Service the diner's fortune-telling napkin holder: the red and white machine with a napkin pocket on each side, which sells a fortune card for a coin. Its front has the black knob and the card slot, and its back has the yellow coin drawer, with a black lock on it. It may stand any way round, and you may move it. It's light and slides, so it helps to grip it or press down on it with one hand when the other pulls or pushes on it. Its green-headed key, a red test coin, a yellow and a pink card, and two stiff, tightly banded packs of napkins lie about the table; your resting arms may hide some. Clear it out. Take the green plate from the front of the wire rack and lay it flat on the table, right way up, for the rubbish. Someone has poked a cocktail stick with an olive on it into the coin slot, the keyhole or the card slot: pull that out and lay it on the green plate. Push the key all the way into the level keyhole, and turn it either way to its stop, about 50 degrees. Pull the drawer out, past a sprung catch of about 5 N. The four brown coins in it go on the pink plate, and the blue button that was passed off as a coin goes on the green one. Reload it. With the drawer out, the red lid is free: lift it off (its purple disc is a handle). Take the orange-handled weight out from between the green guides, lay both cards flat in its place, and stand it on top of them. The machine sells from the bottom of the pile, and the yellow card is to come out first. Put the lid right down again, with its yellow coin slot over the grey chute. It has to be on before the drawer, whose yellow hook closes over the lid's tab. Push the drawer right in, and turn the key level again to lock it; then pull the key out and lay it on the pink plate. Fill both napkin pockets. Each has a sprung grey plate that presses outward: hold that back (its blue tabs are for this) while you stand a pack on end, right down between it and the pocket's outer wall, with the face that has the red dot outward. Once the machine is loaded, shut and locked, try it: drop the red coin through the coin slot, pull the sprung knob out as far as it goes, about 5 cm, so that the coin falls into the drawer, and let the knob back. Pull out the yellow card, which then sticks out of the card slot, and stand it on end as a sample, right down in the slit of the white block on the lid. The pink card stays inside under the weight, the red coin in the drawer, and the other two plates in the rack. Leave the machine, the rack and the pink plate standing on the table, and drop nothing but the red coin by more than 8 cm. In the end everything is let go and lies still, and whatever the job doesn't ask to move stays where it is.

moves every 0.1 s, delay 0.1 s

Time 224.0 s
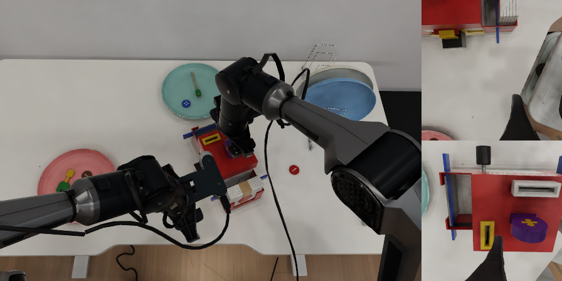C564 R515671334499600498541499409067 L495667296522597511539502408038

R502516502
R502515501
R503513501500502499500
R503510501
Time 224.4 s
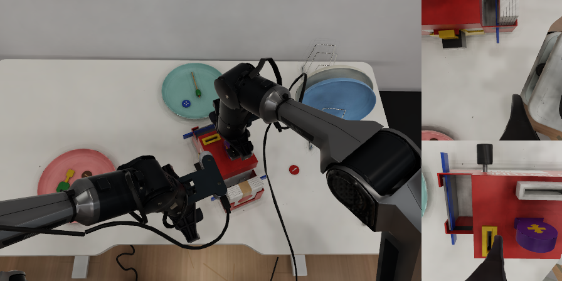C564 R514675335499600498540499408067 L495667296522597511539502408038

R503509501
R502510500
R502510500
R503508499
